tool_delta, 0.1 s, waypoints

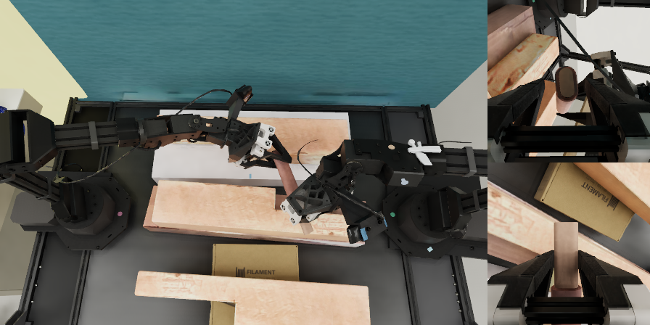R 127 682 135, -22 92 -32, -83 -35 -43, 22. L 81 651 251, 90 38 -23, 37 -93 -7, 41. Camera 915, 0 94 35, 100 0 0

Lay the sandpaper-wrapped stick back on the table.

R634457519487501549478 L446502402527488583501
